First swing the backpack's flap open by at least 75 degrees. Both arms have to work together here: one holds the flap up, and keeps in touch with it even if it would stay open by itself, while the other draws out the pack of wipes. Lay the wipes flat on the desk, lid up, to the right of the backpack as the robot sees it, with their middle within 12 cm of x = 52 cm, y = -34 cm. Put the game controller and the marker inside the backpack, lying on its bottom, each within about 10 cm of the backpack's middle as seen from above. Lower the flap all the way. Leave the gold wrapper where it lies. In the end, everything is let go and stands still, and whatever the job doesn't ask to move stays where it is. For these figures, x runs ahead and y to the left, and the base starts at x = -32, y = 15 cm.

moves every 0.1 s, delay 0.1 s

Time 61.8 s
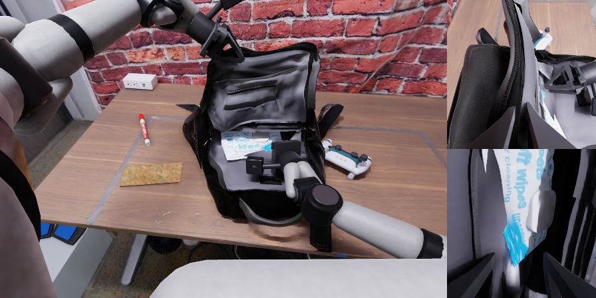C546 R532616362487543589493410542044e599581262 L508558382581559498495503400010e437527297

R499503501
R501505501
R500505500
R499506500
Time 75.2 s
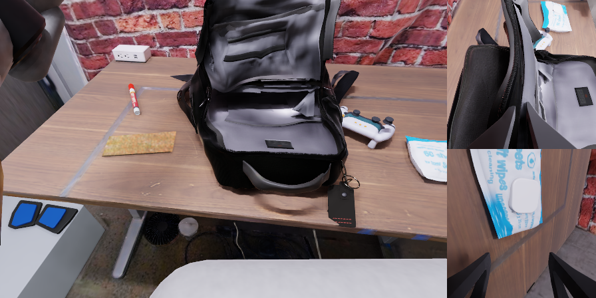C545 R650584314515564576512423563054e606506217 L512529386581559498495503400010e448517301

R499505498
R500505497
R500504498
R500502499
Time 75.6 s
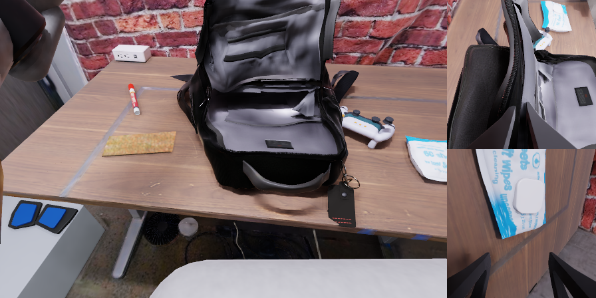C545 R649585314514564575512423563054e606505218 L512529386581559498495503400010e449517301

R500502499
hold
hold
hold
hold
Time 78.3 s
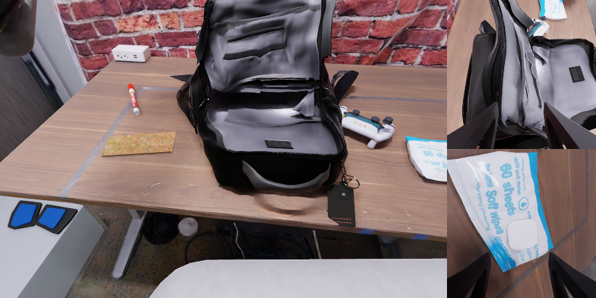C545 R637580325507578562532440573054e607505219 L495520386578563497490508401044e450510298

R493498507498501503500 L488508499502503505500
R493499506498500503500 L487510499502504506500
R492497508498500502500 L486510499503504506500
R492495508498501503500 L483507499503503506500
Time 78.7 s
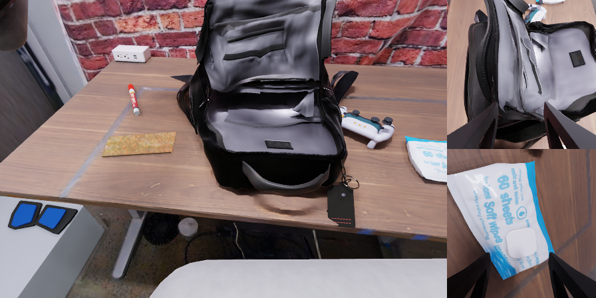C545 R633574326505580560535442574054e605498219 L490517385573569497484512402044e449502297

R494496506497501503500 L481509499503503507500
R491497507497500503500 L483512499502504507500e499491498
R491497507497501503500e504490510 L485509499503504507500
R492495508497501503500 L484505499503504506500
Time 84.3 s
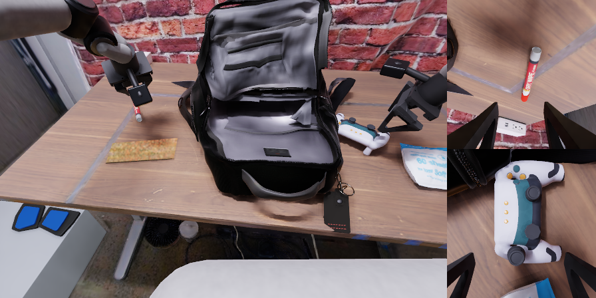C545 R599583359473592530563493577084e615510261 L438580386485590542412507453044e435508284

R494500503 L494511498501502503500
R495500503 L496511498501502502500
R496500502498500502507 L496511497501502502500
R497500502498500502507 L495510497501501502500
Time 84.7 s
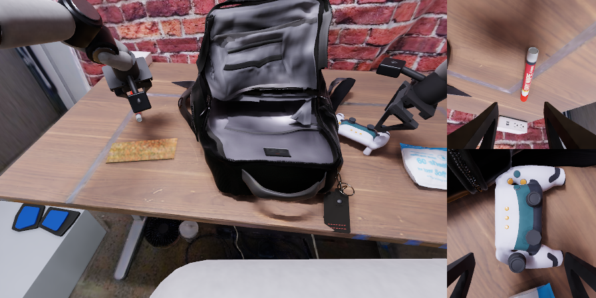C545 R597583360473592529564495577085e615511262 L437583387482588544411505455044e434508284

R497499502 L496509497501501502500
R496499502 L496508497500502502500
R496500501498501501500 L497509497
R497500501 L497509497500501502500
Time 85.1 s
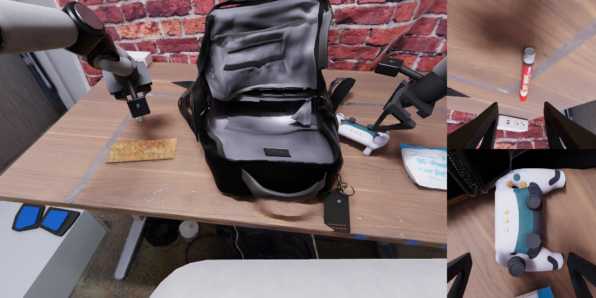C545 R597583360472592528564496577089e614511263 L435584387481587546410503456044e434509284

R497499502 L497509497
R497499502499500502500 L498509497501502501500
R496499502 L497508498501502501500
R496499502 L497509496500501502500
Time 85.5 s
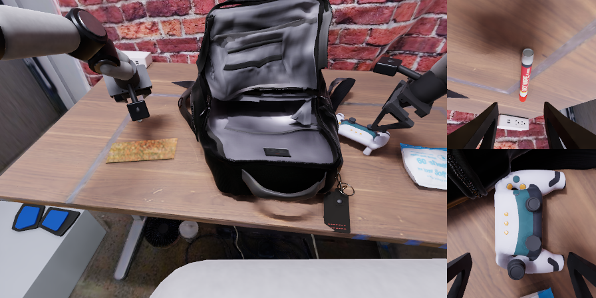C545 R596584361471592528565497576089e614512264 L435586387479585548409502458044e433510284

R495499502498500502500 L496509497500501502500
R496499501 L497508497500502502500e496505498
R497500501 L497508497
R497500501 L497507497
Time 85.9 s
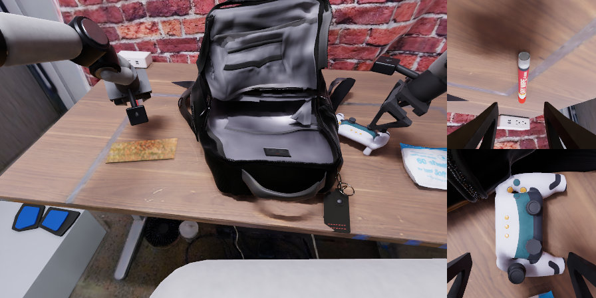C545 R595584362471592527565498576089e614512265 L434589386478585549409500460044e433510284

R498499500 L497504498
R498499500 L497502498
R498499500 L498502498
R498499500 L498502498
R499499500 L499502498
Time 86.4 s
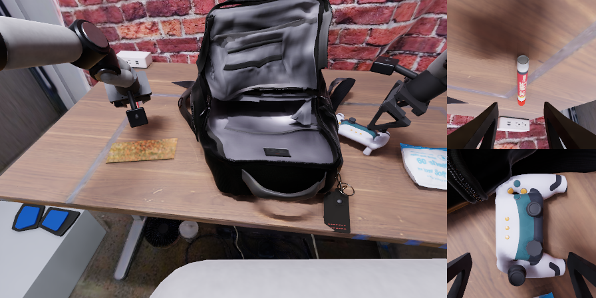C545 R595584362470592526565499576089e614512265 L433589386478585548409499459044e432511284

R500499500 L499501499
R500498500
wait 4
R499500500 L499500501
R499501501 L499501502
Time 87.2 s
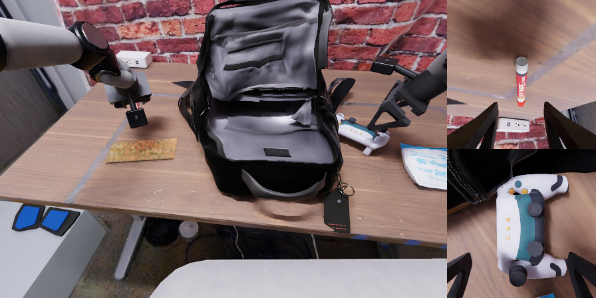C545 R595584362470592526565500576089e614512266 L433590386478585548409499460044e432511284

R499502501 L499502504
R499503501 L499501505
R500503501500501500500 L502501505501501500500
R501502501 L503502504
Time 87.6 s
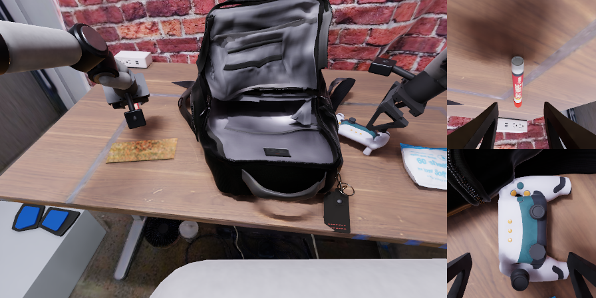C545 R594585362469592525564501577089e614513266 L432591387477584549409499459044e432512284

R501502501 L501502505
R501502502 L501501506
R501503502 L501500505
R501503502 L502501505
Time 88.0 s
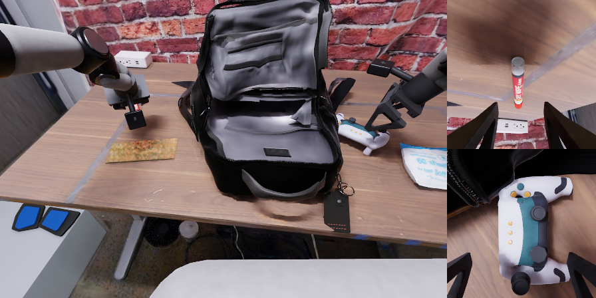C545 R593586362469592525565501576089e614513267 L431592388477584549409499459044e433514286

R501503502 L502501505
R501502502501501500500 L502502505
R501502502 L502502505
R501502502 L502501503
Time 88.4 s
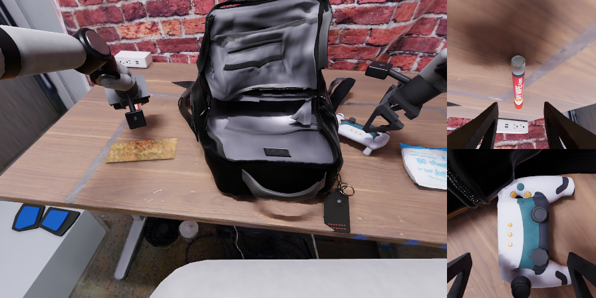C545 R593587362469592525565501576089e614514267 L430593390477584549409499459044e433515287

R501502502 L502501503
R500501502 L502501504
R500502502501501499500 L502501505
R500502503 L502502505
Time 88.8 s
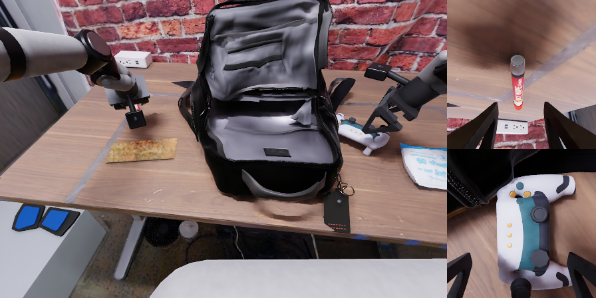C545 R593588362469592526566501575089e614514267 L430594391477584549409499459044e434516288

R500503502 L502502505
R500503501 L502502504
R501503501 L502502504500502500500
R501503501 L501501504
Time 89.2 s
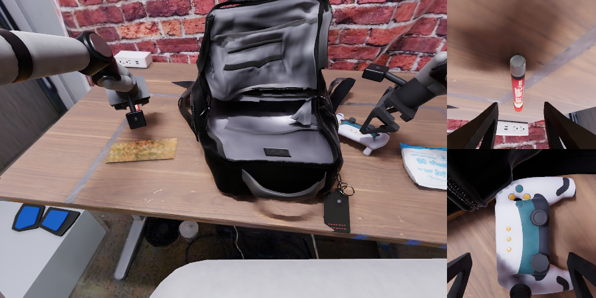C545 R592589363469592526566501575089e614515268 L429595393478584550408499460044e435517289

R501503502500501500500 L501502504
R501503502 L502502504
R500503502 L503502505
R500502502 L502502505
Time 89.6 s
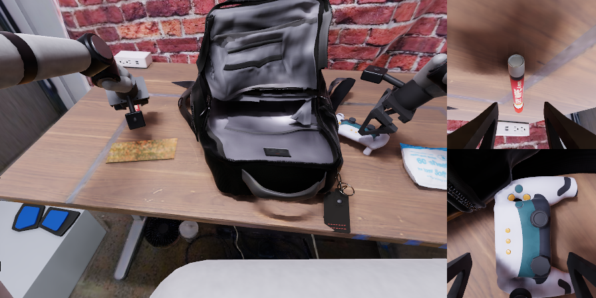C545 R592590363469592526566501575089e614515269 L429597394478584550408499460044e436518291

R500502502 L502502504
R501501501 L502501503
R501502501 L503501503
R501504502 L502501504
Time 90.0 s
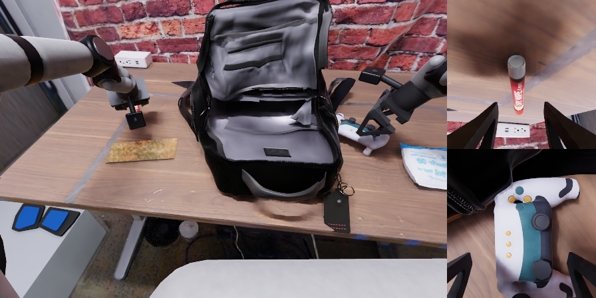C545 R592591363469591526566501575089e614516269 L428597395478584550408499460044e437519292

R500505502 L502503503
R500504502 L503503503
R500504503 L503503503
R500504503 L503502503
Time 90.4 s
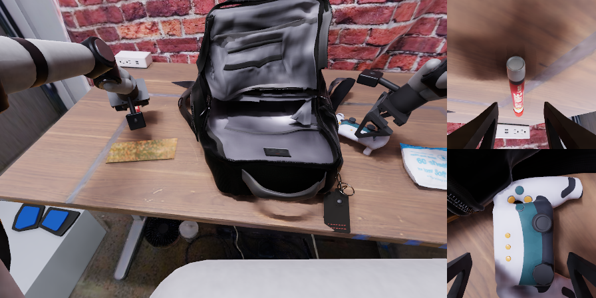C545 R591593364469592525566502575089e614517270 L428599396478584550408499460044e437521293

R500504503 L502503503
R500503503 L502503503
R501503503 L502503503
R500504503 L503503503
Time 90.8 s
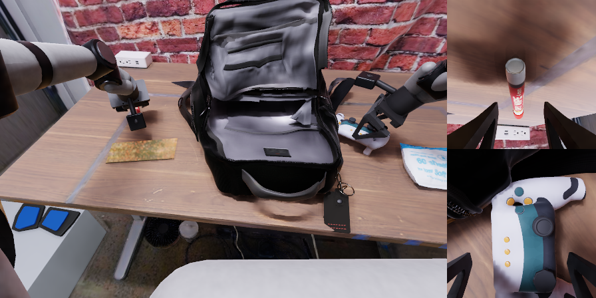C545 R591594364469592525566502575089e614518271 L427600397478584550408499460044e438522294

R500504503 L503502503
R500503503 L503502503
R500503503 L502502503
R500504503 L503503503
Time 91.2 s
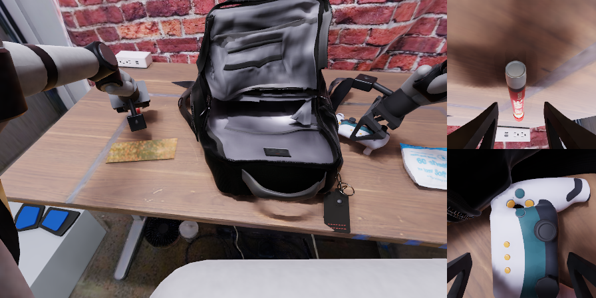C545 R590596365469592525567502575089e613519272 L427602398478584550408499460044e439523295

R500504503 L503504503
R500504504 L503503503
R500503504 L503503503
R500503503 L502503503
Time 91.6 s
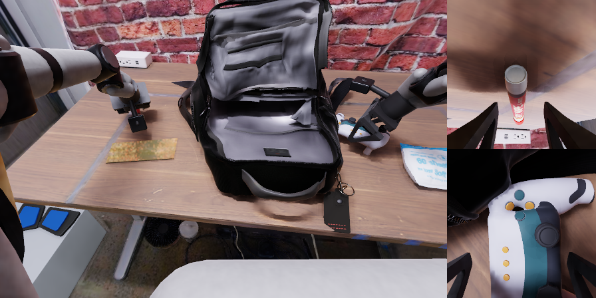C545 R589598365469592525567502575089e613520273 L427603398478584550408499460044e440524296

R500503503 L502503503
R501504503 L503503502
R501504503 L503502502
R501502503 L503503502
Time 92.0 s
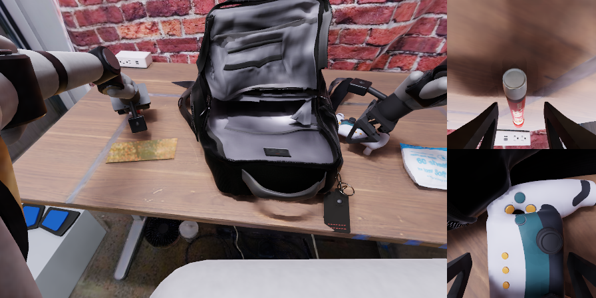C545 R589600365468592525567503574089e613521273 L426605399478584550408499460044e441526297

R502500503 L503504501
R502498503 L503504501
R502498502 L503503502
R502499502 L503503502
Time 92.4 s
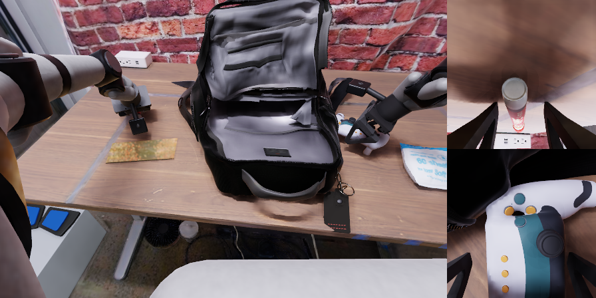C545 R589600366468592525567503575089e613521274 L426606399478584550408499460044e442527298

R502499502 L504503501
R501499501 L503503501
L503504501
L503505501
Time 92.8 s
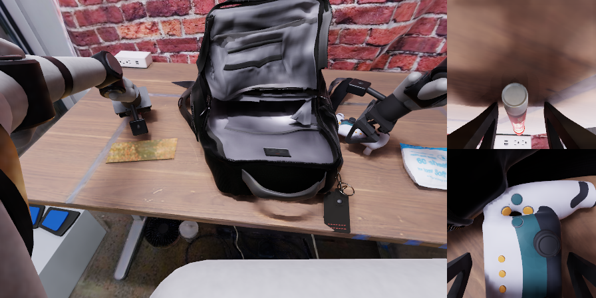C545 R589600366469591526567501575089e613521274 L426607399478584550408499461044e442527298

R500500500 L500500500
hold
hold
hold
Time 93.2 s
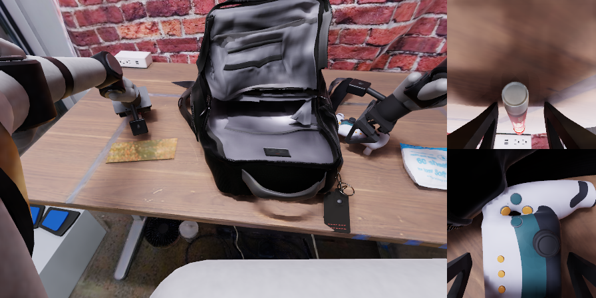C545 R589600366469592526567501574089e613521274 L426607400478584550408499461044e442528298

R499501501 L500499500
R499502501
R497504501 L501498500
R499502501 L502498501
R500501501500500500491 L502498501500500500491
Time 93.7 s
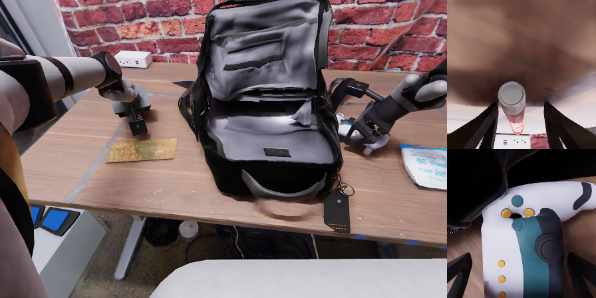C545 R588602366469592526567501575089e613522274 L426607400478584550408499460044e442528298

R500499501500500500491 L502498501500500500491
R500499501500500500482 L502498501500500500482
R500499500500500500482 L501498500500500500482
R500499500500500500482 L501498500500500500482
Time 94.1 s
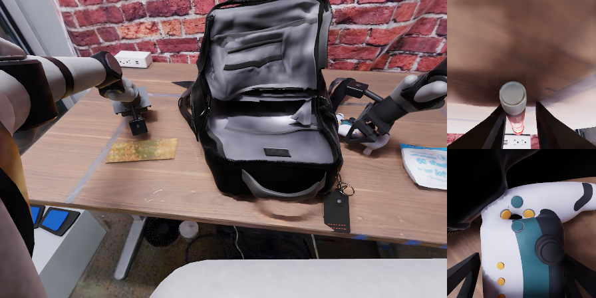C545 R589602367470592526567501575070e613522274 L426607400478584550408499460023e442528298

R499499500500500501482 L500498500500500501487
R499499500500500501491 L500498500501500500488
R499499500500500500491 L500498501501500500489
R499499500500500500491 L500499500500500500493
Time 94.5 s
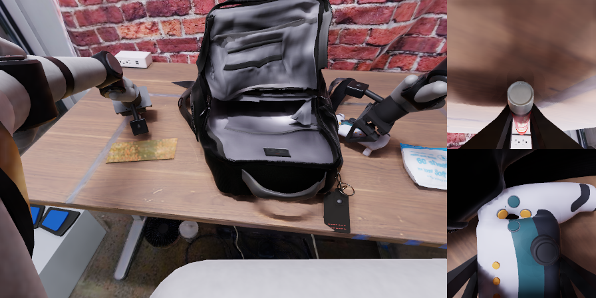C545 R589602367470592527567500575067e613522274 L427607400479584550408500461016e442528298

L498499500500500501493
L498498500500500501493
L498498500
hold
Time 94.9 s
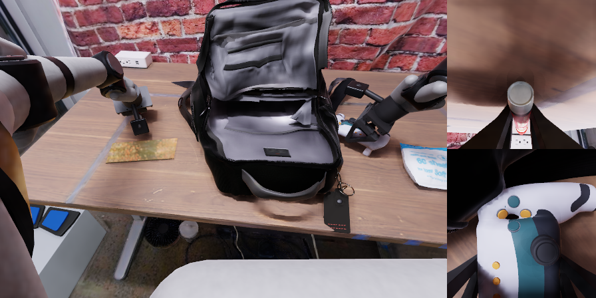C545 R589602367470592527567500575067e613522274 L427607400479584550408500461016e442528298

hold
hold
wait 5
R506493499
R512487499
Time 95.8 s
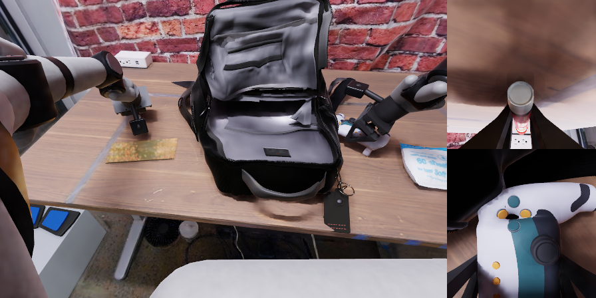C545 R589602367470592527567500575067e613522274 L426607400478584550408499461016e442528298

R517478498
R521470499500499500490
R520456495502495499490
R514448489502492499490
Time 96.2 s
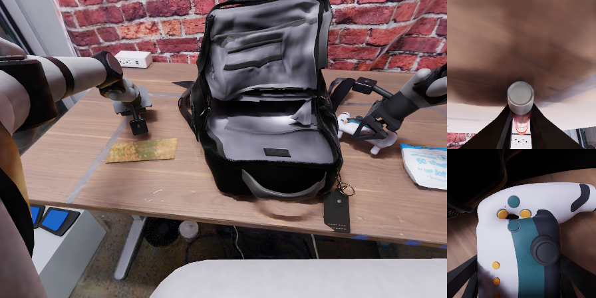C545 R593595364467592523564504577067e613518271 L426607400478584550408499461016e442528298

R499448483502488499490
R487452480502485499490
R478463480502485499490
R477471483502487499490
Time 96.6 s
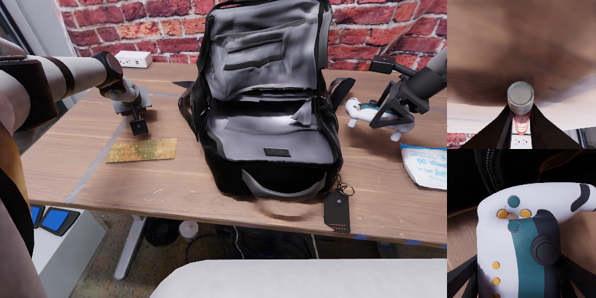C545 R588579357463591517548503587067e614510263 L426607400478584550408499461016e442528298

R477476485501488499490e503493488
R474479487501487499490e503496492
R473485487501488499490
R474491486499489499490
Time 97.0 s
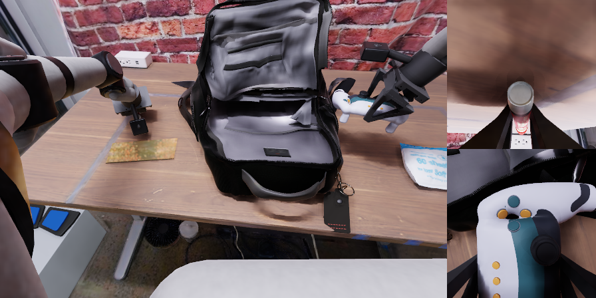C545 R576573351461591512532502595067e615508260 L426607400478584550408499461016e442528298

R471490490500489499490
R468489496502489499490
R463492495502488500490
R474494495501491500490
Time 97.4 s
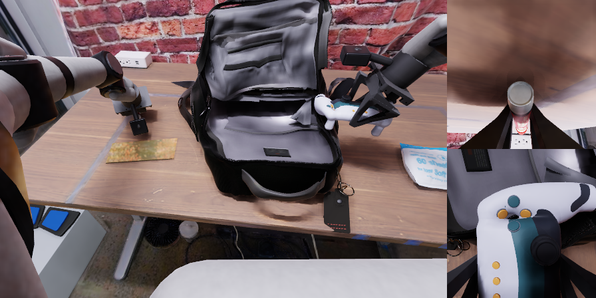C545 R566572348460591507521502598067e614508261 L426607400478584550408499461016e442528298

R477496499501493499490
R471498502501492499490
R467499501501492499490e498512520
R466501504500494499490e497515523
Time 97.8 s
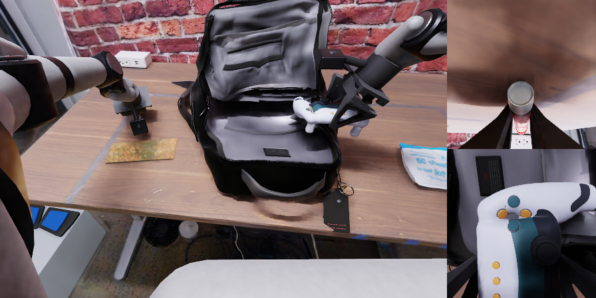C545 R553572348459591503509501600067e613512268 L427607400478584550408499461016e442528298

R468507507499496500490
R474508507499497500490
R474508509501497499490
R473507514502497499490
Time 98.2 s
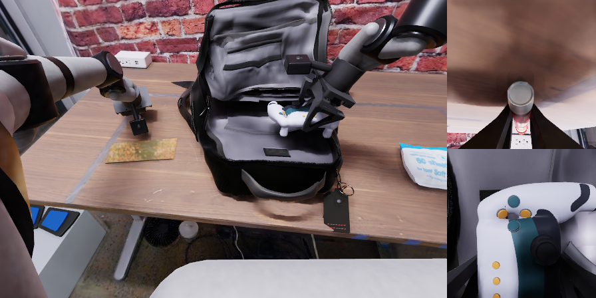C545 R541576350459591499504502600067e610518278 L427607400478584550408499461016e442528298

R475506510
R481512509
R485518512501499499490
R493523512e494521514
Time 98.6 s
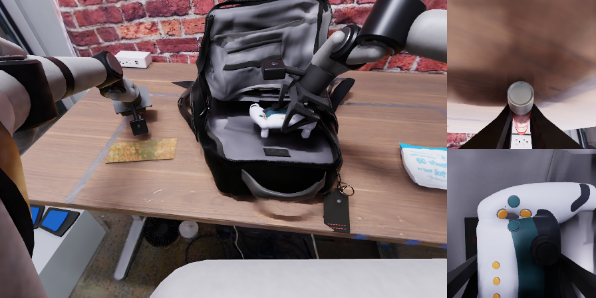C545 R532581354459591499501501600067e606523285 L427607400478584550408499461016e442528298

R497523508e497520509
R501519506
R501513506
R501504506502499500519
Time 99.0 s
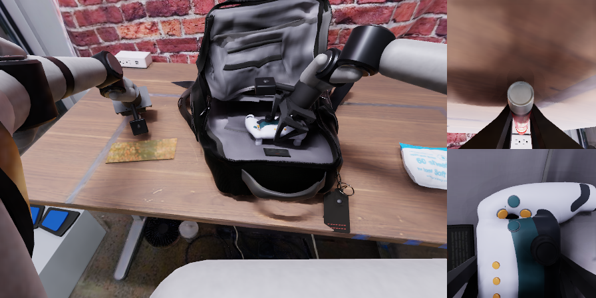C545 R530590356459591498501502600067e604529288 L427607400478584550408499461016e442528298

R502500503501500500519
R503500501500500499514
R503498502
R503498502
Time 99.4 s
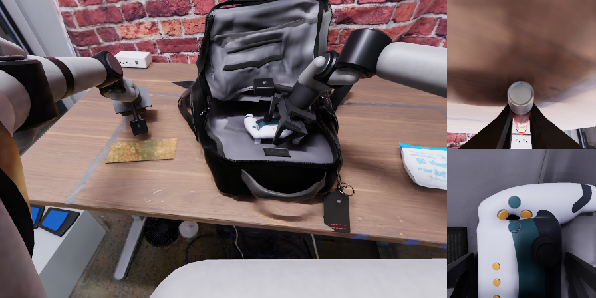C545 R530591357459591498500502600084e604530289 L427607400478584550408499461016e442528298

R503498501
R503498501
R507487500
R512475500
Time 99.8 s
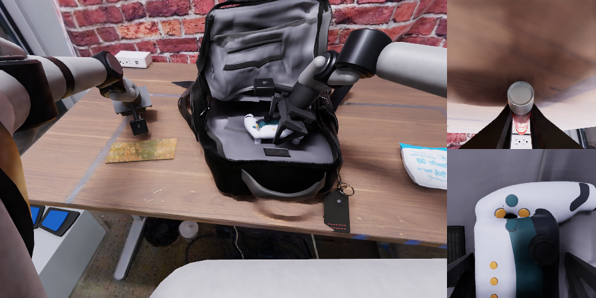C545 R530591357459591498500502600084e604529288 L427607400478584550408499461016e442528298

R518463501
R522457498
R529454494
R535452493e515478474
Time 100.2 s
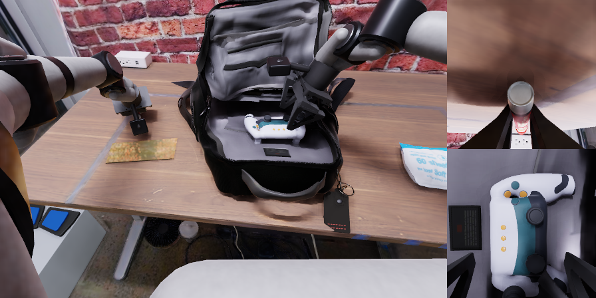C545 R538577357460591498500502600084e607523284 L427607400478584550408499461016e442528298

R536463493e515484474
R534477491
R533489487
R520492492
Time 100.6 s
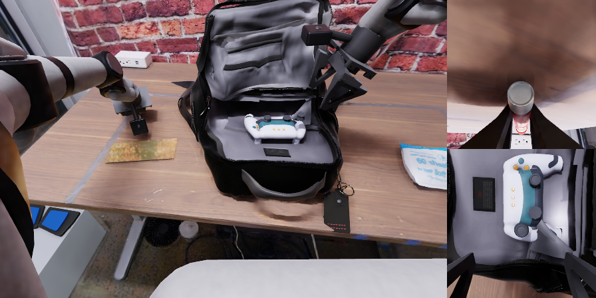C545 R553563354460592499500501600084e612515274 L427607400478584550408499461016e442528298

R522494493
R527496490
R537497489
R529497492
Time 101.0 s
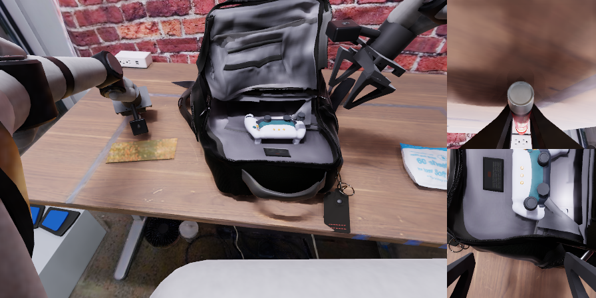C545 R561561352460592499499500600084e614512268 L427607400478584550408499461016e442528298

R528498492
R531497490
R535497490
R530498492
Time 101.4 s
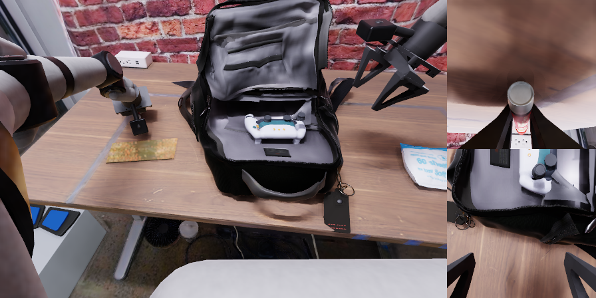C545 R575560348460592499499500600084e616509260 L427607400478584550408499461016e442528298

R521498493
R517498493
R515498494
R512499496
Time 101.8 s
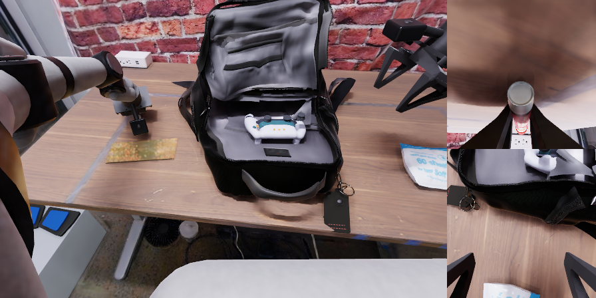C545 R583559346460592499499500600084e616507256 L427607400478584550408499461016e442528298

R509499497
R508499496
R508499496
R507499497
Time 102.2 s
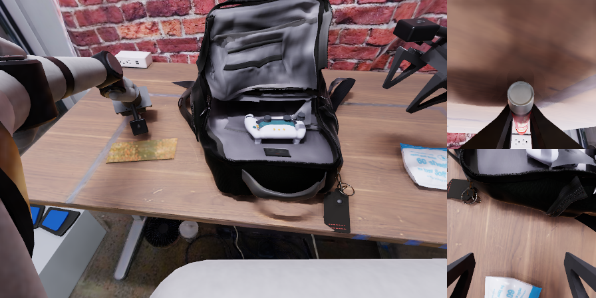C545 R586559346460592499499500600084e616507255 L427607400478584550408499461016e442528298

R507499497
R505499497
R503499498
R501499498
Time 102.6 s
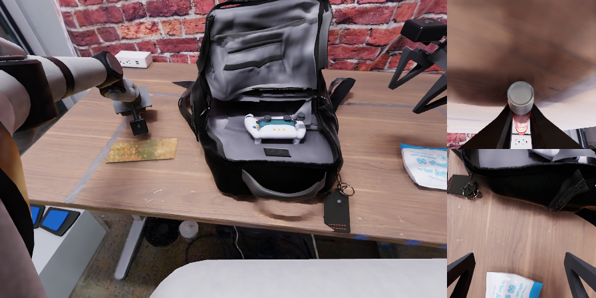C545 R588559345460592499500501600084e616506254 L427607400478584550408499461016e442528298

hold
hold
hold
hold
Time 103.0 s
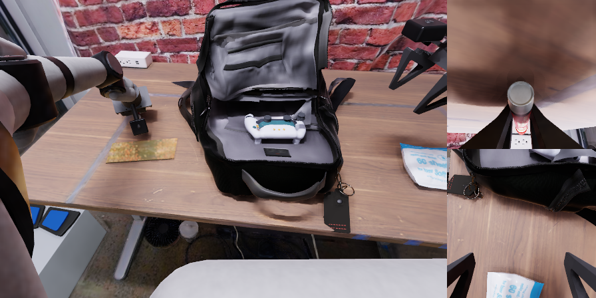C545 R588559345460592499500501600084e616506254 L427607400478584550408499461016e442526297

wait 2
L502490497
L504480495500500499490
L507469483500502498490
L507464471499503499490
L507461460499504500490
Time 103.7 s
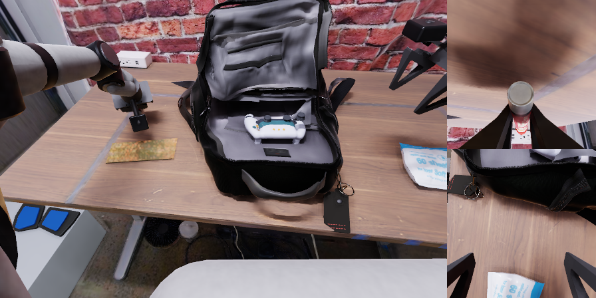C545 R588559345460592499500501600084e616506254 L432599393482586549406500465016e437519290

L507458456500505500490
L510459454500506500490
L510460454500505500490
L509473469e487483467
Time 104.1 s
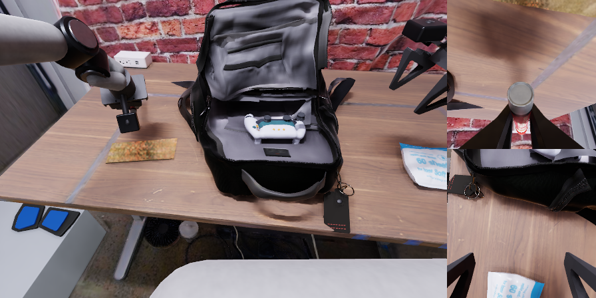C545 R588559345460592499500501600084e616506254 L438584374487586549403500474016e429506276

L507485484500501500490e491494482
L507496488
L509499486498502500490
L508496487
